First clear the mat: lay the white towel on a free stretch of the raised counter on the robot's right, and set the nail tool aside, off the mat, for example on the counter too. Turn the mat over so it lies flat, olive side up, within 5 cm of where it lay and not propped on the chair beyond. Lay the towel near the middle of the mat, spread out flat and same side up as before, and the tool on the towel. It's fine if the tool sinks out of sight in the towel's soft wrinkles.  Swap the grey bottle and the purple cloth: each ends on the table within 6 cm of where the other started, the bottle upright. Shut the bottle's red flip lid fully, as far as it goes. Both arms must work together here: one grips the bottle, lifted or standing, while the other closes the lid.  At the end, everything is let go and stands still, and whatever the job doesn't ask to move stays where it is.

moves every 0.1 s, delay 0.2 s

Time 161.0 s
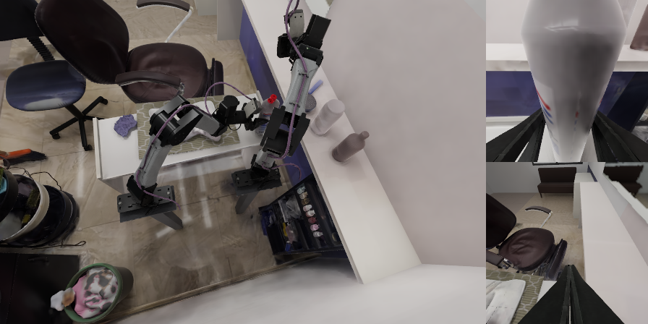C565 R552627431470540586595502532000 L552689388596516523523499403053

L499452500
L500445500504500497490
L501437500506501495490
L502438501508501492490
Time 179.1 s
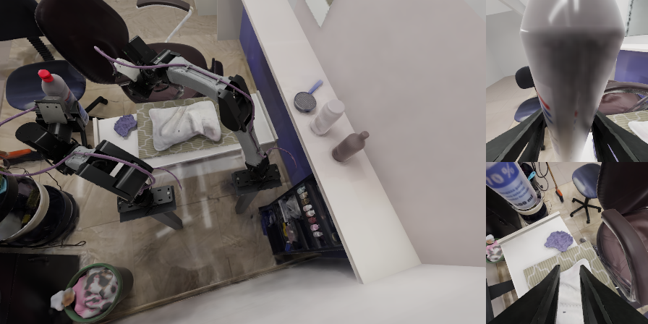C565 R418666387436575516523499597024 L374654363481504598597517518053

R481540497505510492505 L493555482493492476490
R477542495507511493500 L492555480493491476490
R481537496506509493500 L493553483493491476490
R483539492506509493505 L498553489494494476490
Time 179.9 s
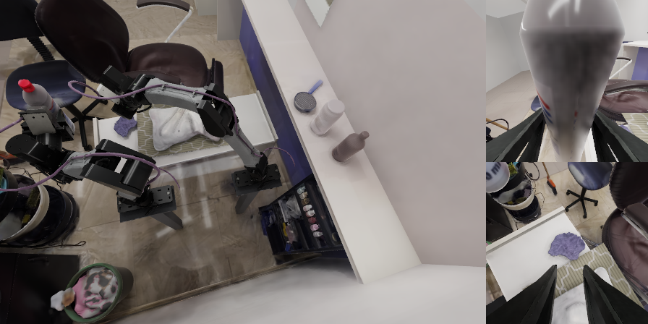C565 R405682377444579526530490595032 L367655355468505595594517531053

R489535493507509495505 L502548495494497478490
R489533493508509496500 L500538496495497481490
R490533493508508496500 L499526497496498486490
R493531495507508496500 L501517499497499490490
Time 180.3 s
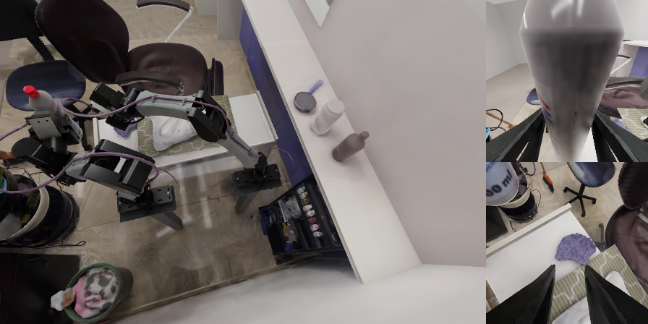C565 R399689371447579531533486593036 L367662354467511594594508532053

R495528499507508496500 L502511500498500493490
R496525502506508496500 L502507500499500496490
R497523503506507496500 L502503500
R498523501505506496500
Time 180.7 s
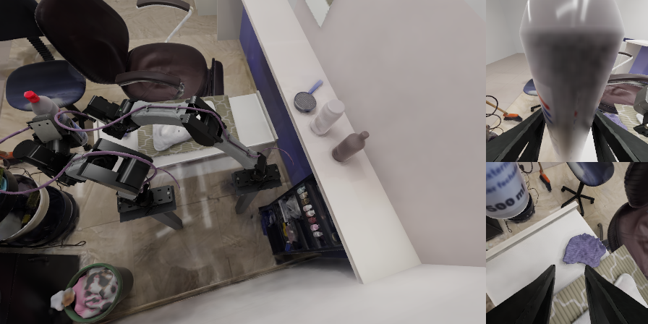C565 R396694366449579535535482592036 L367667353467516593594500534053

R500524500505506495500
R500525500505506495500 L501499501
R500525500505505495500
R503525502505505495500 L501498501
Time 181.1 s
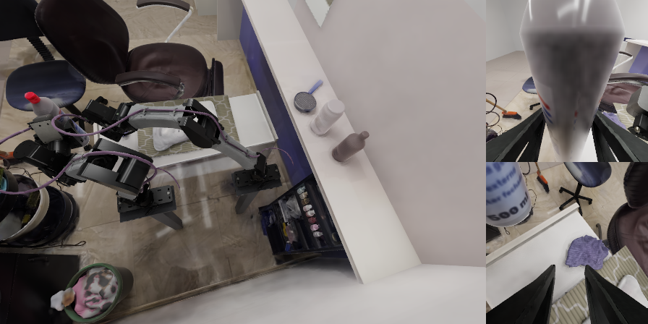C565 R394695365449578537537481591036 L367668353467517593594499534053

R504523504504505495500 L501498501
R505521506504505495500 L501498501
R505521506504504495500 L501498501
R505521506504504495500
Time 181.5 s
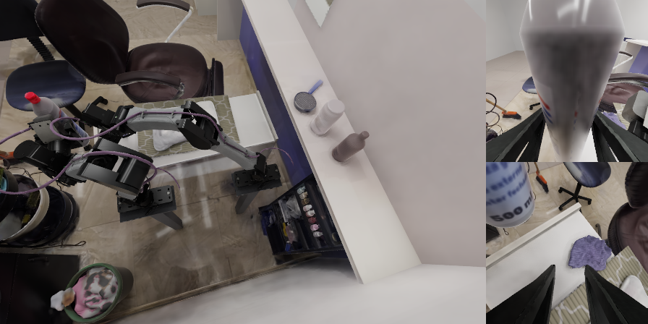C565 R393696364450577538537480591036 L367668353467517593594498534053

R505521505504504495500
R504519504503503495500
R503512503502502497500
R502504501
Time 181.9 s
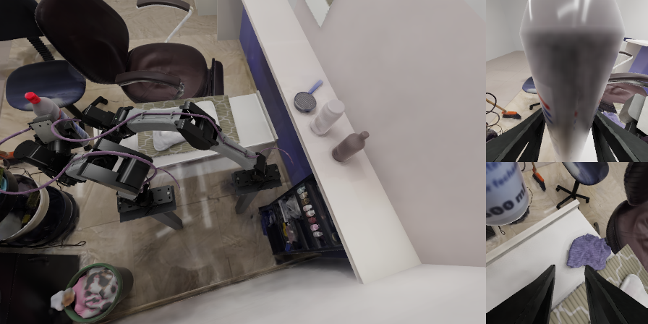C565 R394699365452578541539477589036 L367668353467517593594498534053

R501497501
R501496500
R500496499
R500497499
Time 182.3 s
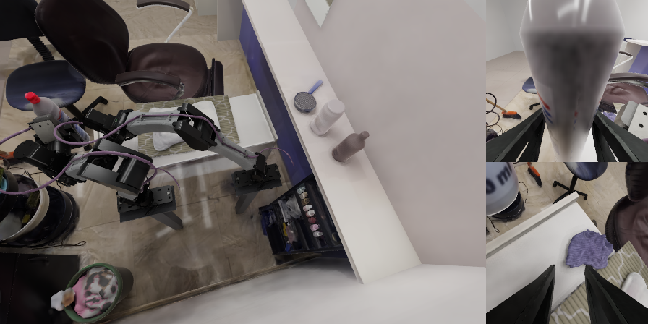C565 R395702365455578543540475588036 L367668353467517593594498534053

R500497499
R500497499
R500497499
R500497499
R500497499
R500497499
R500497499
R496508504
R493517508500499500500
R492520510
R491527510
R491532510500498499500
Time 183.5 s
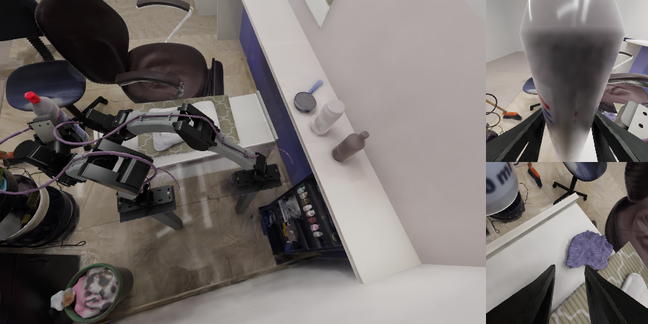C565 R394702366454578543540475588036 L367668353467517593594499534053

R492533510
R493529510
R494524508
R495522506
